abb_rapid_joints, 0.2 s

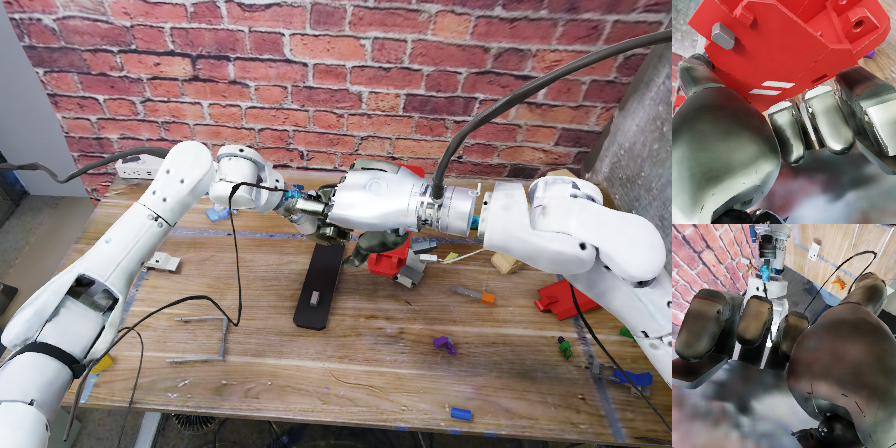R joints -22 -55 -18 -130 -15 28 36, 429 17 429, 24 50 -83, -34 -76 -55, 93, tips -13 -110 247, -12 -220 248, 12 -136 156, 36 -137 150, 50 -146 133. L joints -1 29 44 -76 -119 64 41, 624 -68 294, 4 -100 5, 8 -5 -100, 83, tips -51 126 231, -53 226 226, -16 150 130, 6 152 125, 21 163 111. Camera 35 -25 880, 68 4 -74, 7 -100 0
T_ROB_R: MoveAbsJ [-21.6,-55.0,-17.8,-129.6,-14.9,27.9,36.5], vmax, fine, tool0;
T_ROB_R: g_MoveTo 93.4;
T_ROB_R: Set_thumb [-13.3,-109.6,247.5];
T_ROB_R: Set_index [-12.0,-220.5,248.2];
T_ROB_R: Set_middle [12.1,-136.3,155.9];
T_ROB_R: Set_ring [36.1,-137.3,149.7];
T_ROB_R: Set_little [49.9,-145.9,132.7];
T_ROB_L: MoveAbsJ [-0.5,28.8,44.1,-76.2,-119.4,64.0,41.4], vmax, fine, tool0;
T_ROB_L: g_MoveTo 83.1;
T_ROB_L: Set_thumb [-51.2,126.0,231.0];
T_ROB_L: Set_index [-52.7,225.7,225.9];
T_ROB_L: Set_middle [-16.0,150.0,130.4];
T_ROB_L: Set_ring [5.8,151.7,124.7];
T_ROB_L: Set_little [20.9,163.2,111.0];

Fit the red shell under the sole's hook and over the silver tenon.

T_ROB_R: MoveAbsJ [-17.0,-55.3,-20.6,-130.3,-19.7,31.5,39.4], vmax, fine, tool0;
T_ROB_R: g_MoveTo 95.7;
T_ROB_R: Set_thumb [-13.1,-110.0,247.6];
T_ROB_R: Set_index [-11.6,-219.6,248.4];
T_ROB_L: MoveAbsJ [-1.1,28.6,43.9,-76.3,-119.7,63.9,41.1], vmax, fine, tool0;
T_ROB_L: g_MoveTo 39.9;
T_ROB_L: Set_index [-52.7,225.6,225.9];
